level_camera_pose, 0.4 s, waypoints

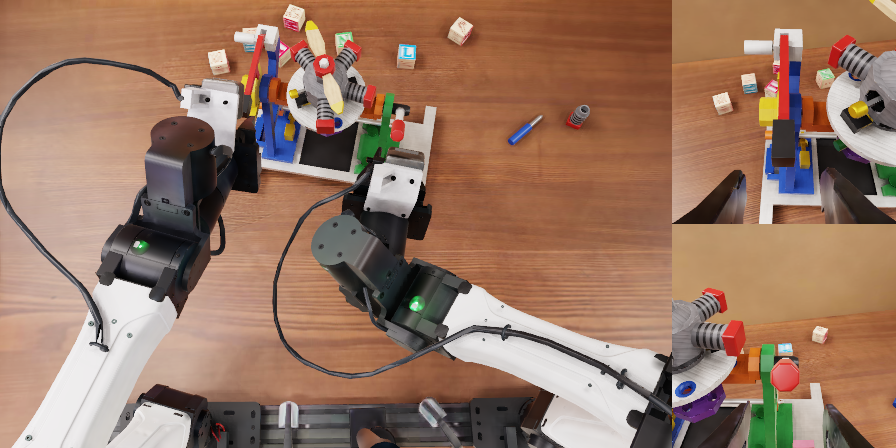R 66 648 285, 18 21 96, 98 1 -18, 36. L -132 634 330, 15 48 86, 99 0 -17, 38. Camera 886, -1 95 30, 100 1 0
R517662321518521596598501482036 L467658332515548586599500483038

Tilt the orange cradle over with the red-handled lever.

R517664328517520596598500483036 L468663340515549586599499484040
